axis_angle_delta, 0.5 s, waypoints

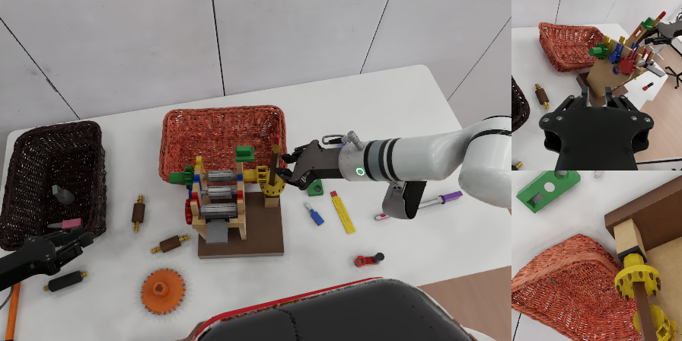R 385 -77 233, 45 55 -70, -77 64 0, 25. L 323 282 245, 44 -78 -44, -64 -62 46, 23. Camera 112 38 792, 44 -10 -89, -21 -98 0

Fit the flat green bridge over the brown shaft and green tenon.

right position: -1.1 -1.2 0.7; rotation: -0.90 0.10 0.42 0.1; gripper: 2.5
left position: 0.0 0.0 0.0; rotation: -0.06 -0.40 0.92 0.1; gripper: 2.3
